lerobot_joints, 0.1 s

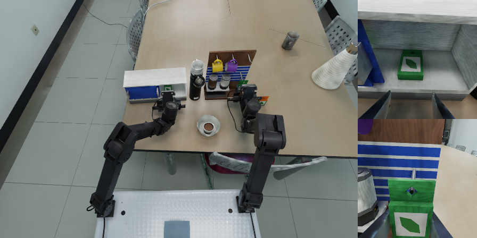R joints -9 123 57 67 -8 -1, 558 -367 122, 100 -1 0, -1 -100 0, 44. L joints -38 132 85 27 -37 -12, 534 24 74, 95 2 -31, 2 -100 0, 50. Camera -88 -31 921, 50 0 -87, -3 -100 -2
{"right_j1.pos": -9.1, "right_j2.pos": 122.8, "right_j3.pos": 57.1, "right_j4.pos": 67.1, "right_j5.pos": -8.1, "right_j6.pos": -0.6, "right_grip.pos": 50, "left_j1.pos": -37.9, "left_j2.pos": 131.6, "left_j3.pos": 84.8, "left_j4.pos": 26.5, "left_j5.pos": -36.7, "left_j6.pos": -12.5, "left_grip.pos": 57}

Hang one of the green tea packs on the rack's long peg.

{"right_j1.pos": -8.8, "right_j2.pos": 123.7, "right_j3.pos": 58.8, "right_j4.pos": 65.8, "right_j5.pos": -7.8, "right_j6.pos": -0.6, "right_grip.pos": 35, "left_j1.pos": -37.9, "left_j2.pos": 131.6, "left_j3.pos": 84.8, "left_j4.pos": 26.5, "left_j5.pos": -36.7, "left_j6.pos": -12.5, "left_grip.pos": 57}
